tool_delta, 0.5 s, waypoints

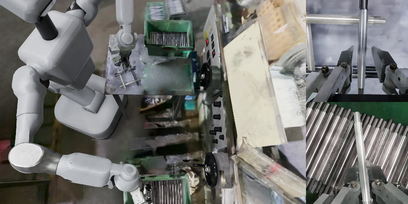R -23 1028 -124, 27 90 -34, -86 7 -50, 12. L -189 1060 631, -16 98 -7, -40 0 92, 27. Camera 1113, 0 94 35, 100 0 0

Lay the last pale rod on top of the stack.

R527495438500502500488 L488520457503500499530
